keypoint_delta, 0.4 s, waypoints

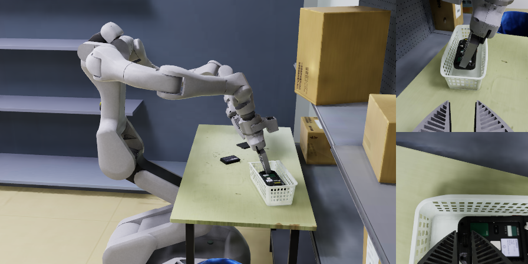R 276 752 1626, 35 94 6, 17 0 -99, 17. L 217 675 1812, 27 62 -74, -95 7 -30, 34. Camera 813, 0 34 94, 100 0 0

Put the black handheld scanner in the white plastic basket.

R499522499503501482497501515 L500500500495500499504500502
